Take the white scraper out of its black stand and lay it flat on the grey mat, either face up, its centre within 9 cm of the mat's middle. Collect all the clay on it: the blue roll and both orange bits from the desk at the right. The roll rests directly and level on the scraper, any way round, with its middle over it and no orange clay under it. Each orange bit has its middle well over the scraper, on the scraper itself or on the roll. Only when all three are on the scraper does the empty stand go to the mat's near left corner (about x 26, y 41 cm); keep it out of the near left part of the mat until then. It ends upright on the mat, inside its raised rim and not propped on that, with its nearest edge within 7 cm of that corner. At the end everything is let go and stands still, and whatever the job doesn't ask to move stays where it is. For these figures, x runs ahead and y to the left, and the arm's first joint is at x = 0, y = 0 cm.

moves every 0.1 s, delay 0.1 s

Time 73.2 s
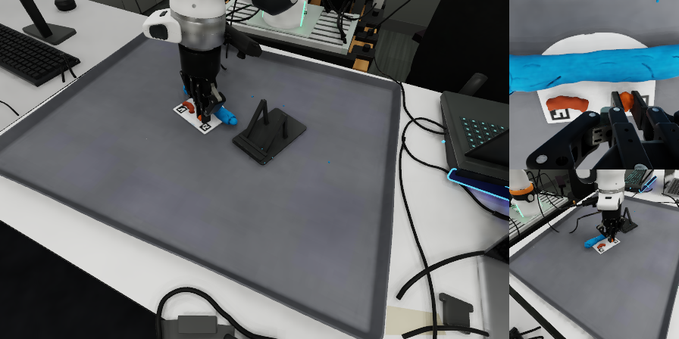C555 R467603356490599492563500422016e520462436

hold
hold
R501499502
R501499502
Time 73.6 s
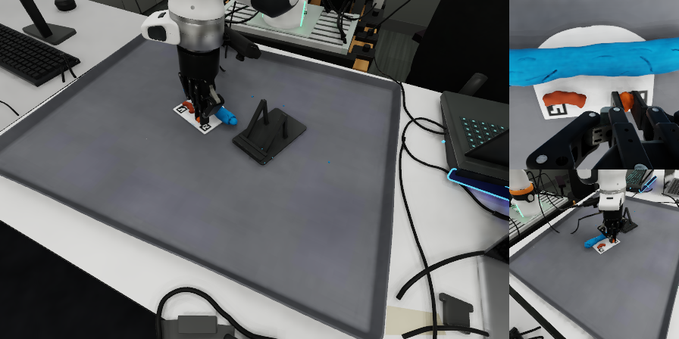C555 R467603355489599491563500422016e520463436

R501499502
R501499502
R501499502
R501499502
R501499502
R501499502
R501499502500500500518
R501499502500500500518
R501499502500500500518
R501499502500500500510
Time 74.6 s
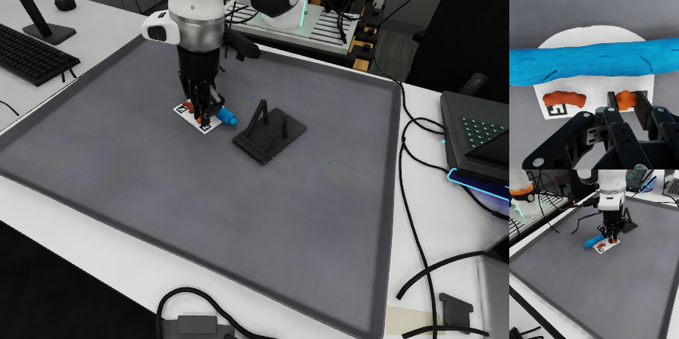C555 R467603355489599492563500422033e520463436

R501499502
R501499501
hold
hold
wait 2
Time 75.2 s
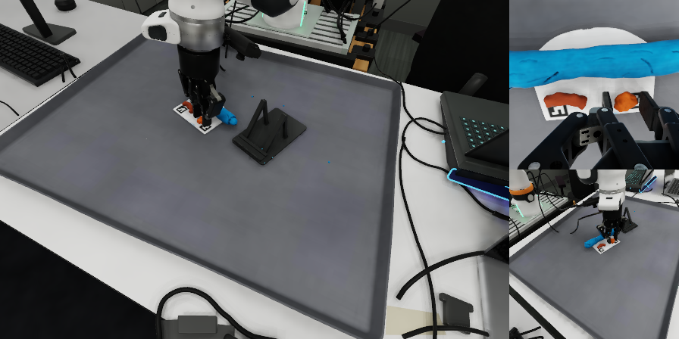C555 R467603356489599492563500422034e520463436

hold
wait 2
R500490500
R499480500
R510465498501499500500
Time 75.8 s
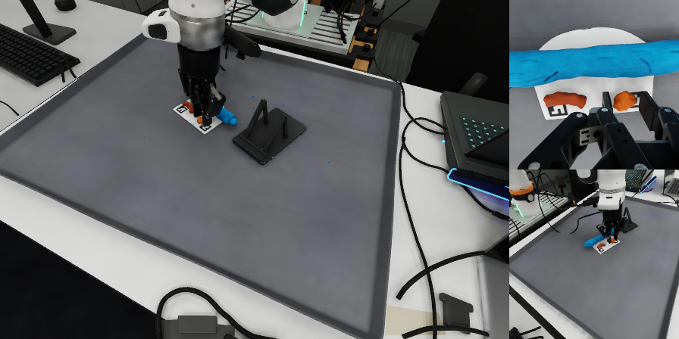C555 R467601355489599491563500423034e521461438

R521453497502499498500
R535457496504499496500
R544465495504499495500
R543476495505500496500
